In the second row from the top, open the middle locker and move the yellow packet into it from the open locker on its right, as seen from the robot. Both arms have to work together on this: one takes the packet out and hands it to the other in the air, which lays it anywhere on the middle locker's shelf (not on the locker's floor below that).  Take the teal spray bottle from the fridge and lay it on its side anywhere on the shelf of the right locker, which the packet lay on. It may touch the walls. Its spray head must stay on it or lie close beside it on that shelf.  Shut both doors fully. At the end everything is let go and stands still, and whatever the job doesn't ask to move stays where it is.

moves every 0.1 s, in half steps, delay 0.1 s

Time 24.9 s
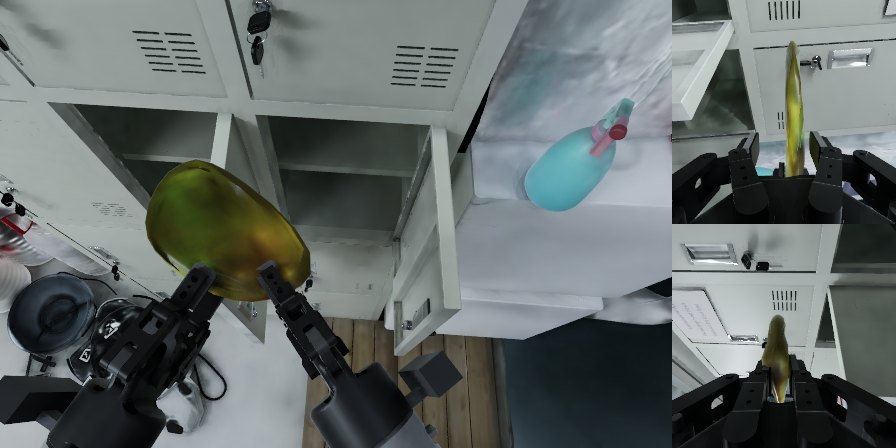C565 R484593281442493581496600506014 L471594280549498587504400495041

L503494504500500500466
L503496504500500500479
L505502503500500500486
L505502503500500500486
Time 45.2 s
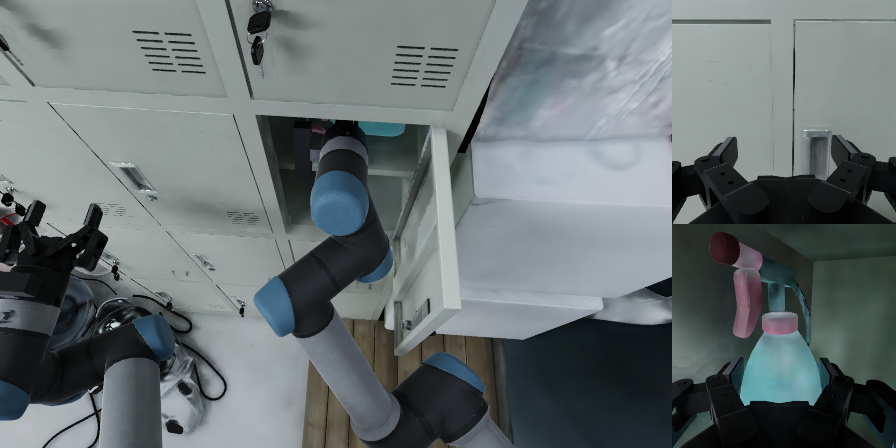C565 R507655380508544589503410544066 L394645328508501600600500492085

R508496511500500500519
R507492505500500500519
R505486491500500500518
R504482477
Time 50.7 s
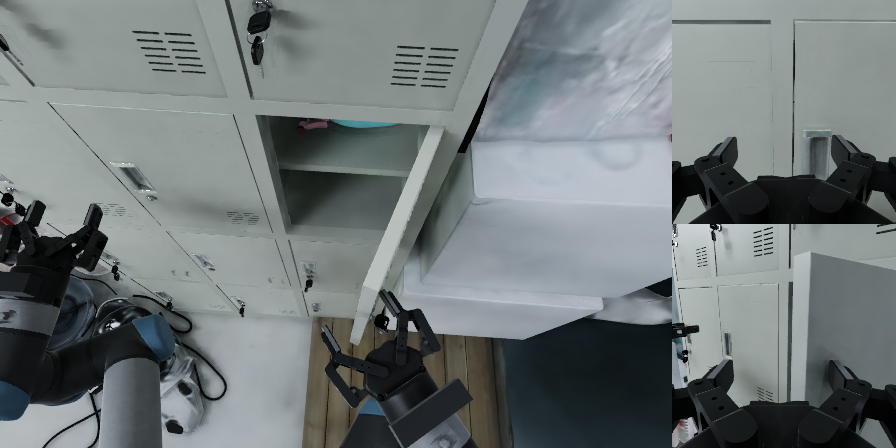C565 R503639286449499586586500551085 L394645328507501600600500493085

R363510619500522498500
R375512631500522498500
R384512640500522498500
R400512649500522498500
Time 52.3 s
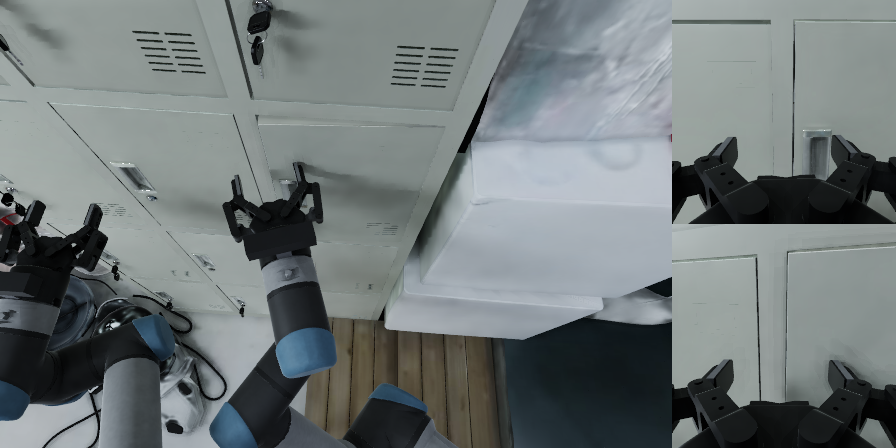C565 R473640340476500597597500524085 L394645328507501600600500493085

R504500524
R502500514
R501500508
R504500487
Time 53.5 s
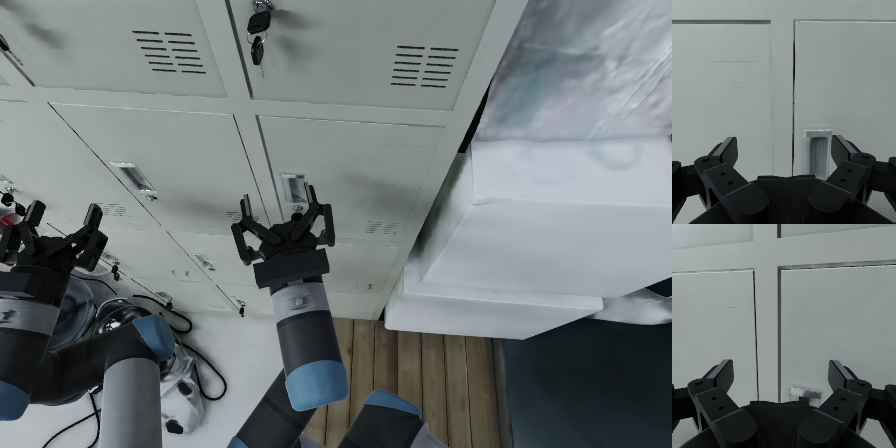C565 R477639329477499597597501523085 L394645328507501600600500493085

R496512488
R495510495
R496508501
R496504503
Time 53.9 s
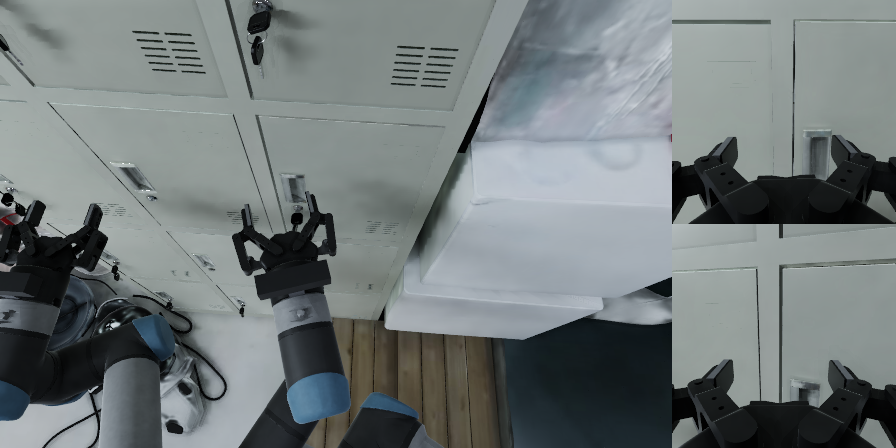C565 R478640327477500597597500523085 L394645328507501600600500493085

R497502505
R499500504
R499498504
R499498504
R501498504
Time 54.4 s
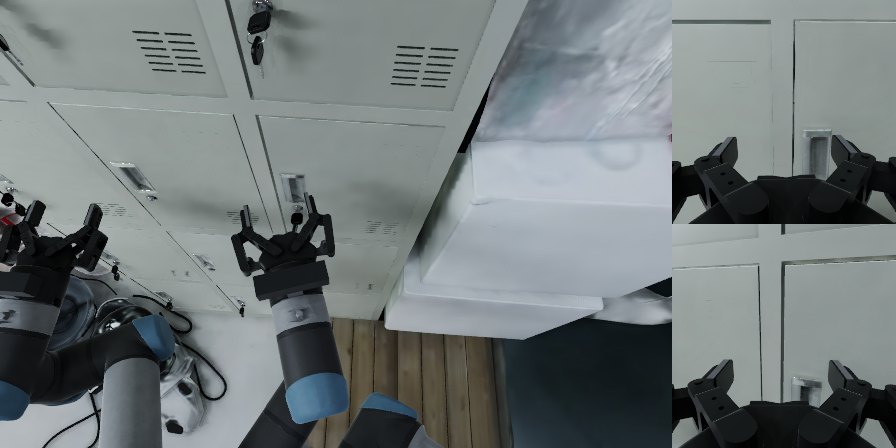C565 R477640327477500597597500523085 L394645328507501600600500493085

R502496502
R504496501
R504494499
R504494499
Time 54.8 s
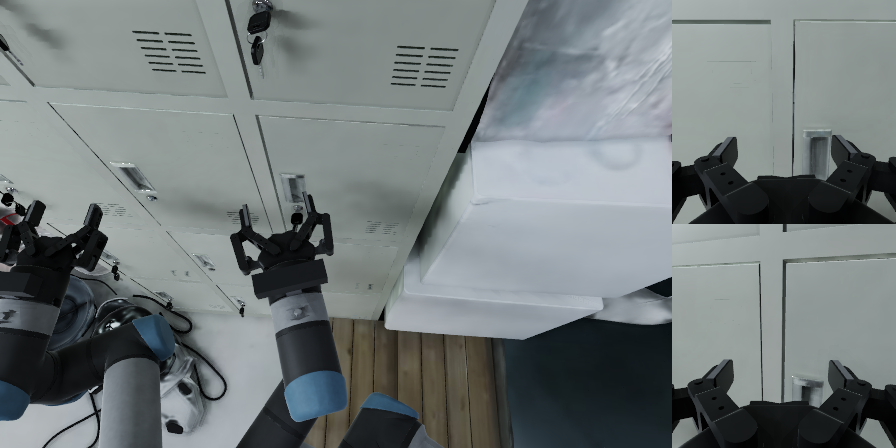C565 R477641327477500597597500523085 L394645328507501600600500493085

R504494499
R504496497
hold
hold
hold
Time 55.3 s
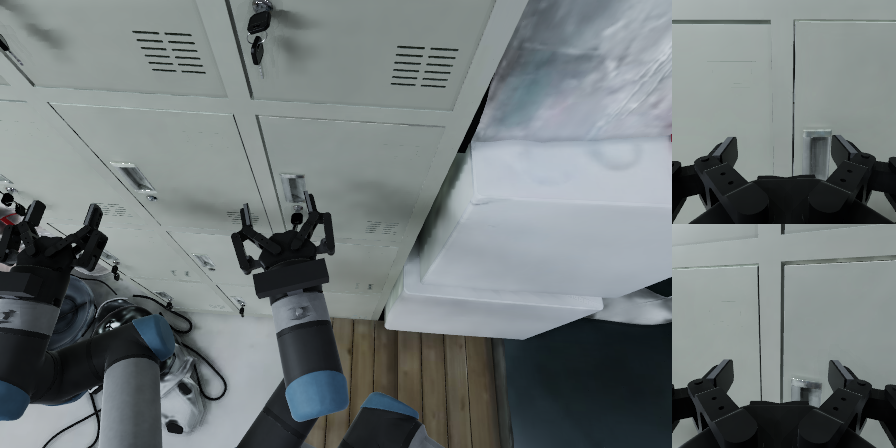C565 R477640327477500597597500523085 L394645328507501600600500493085

hold
hold
hold
hold
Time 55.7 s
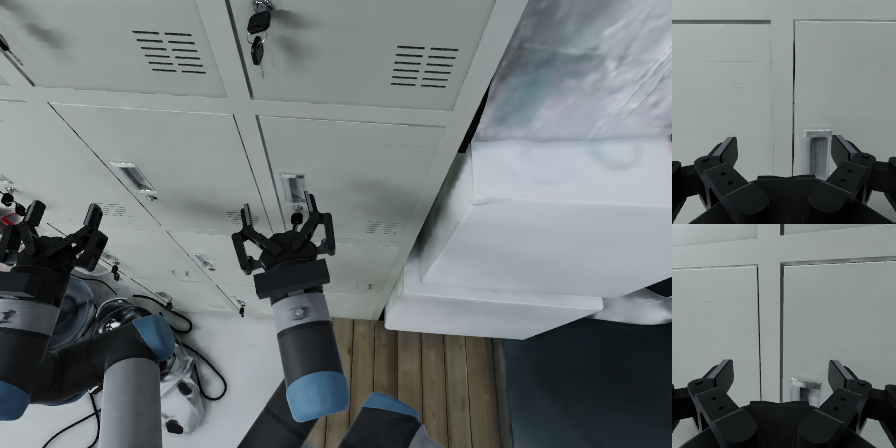C565 R477640327477500597597500523085 L394645328507501600600500493085

hold
hold
hold
hold
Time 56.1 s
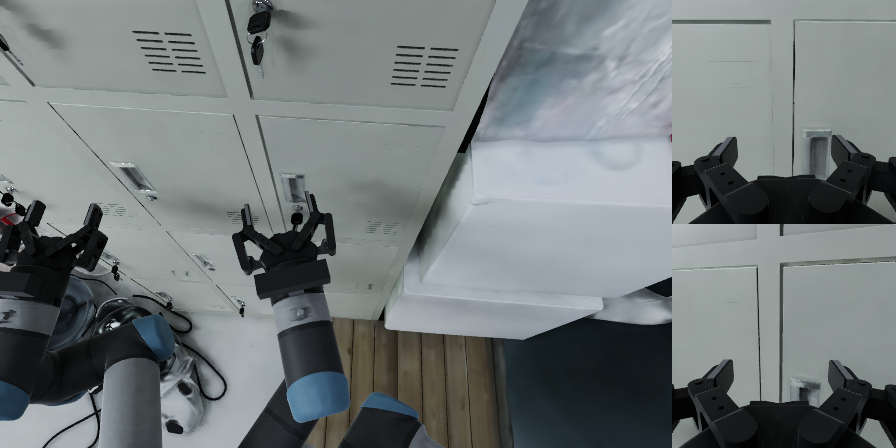C565 R477640327477500597597500523085 L394645328507501600600500493085

hold
hold
hold
hold
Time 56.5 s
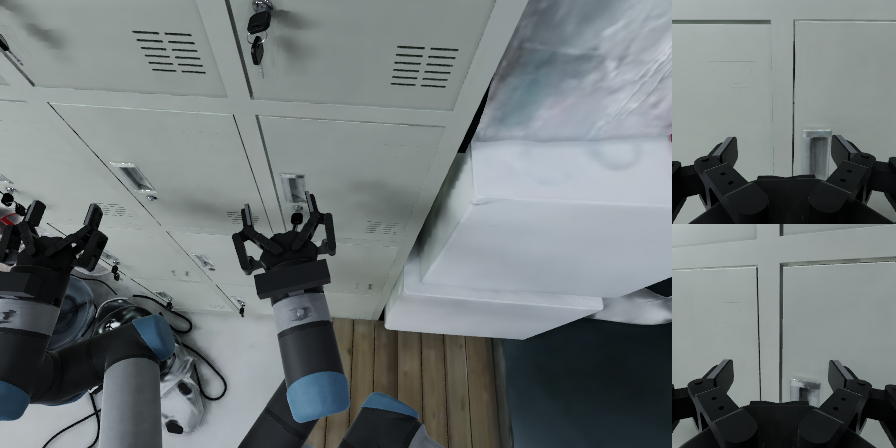C565 R477640327477500597597500523085 L394645328507501600600500493085

done
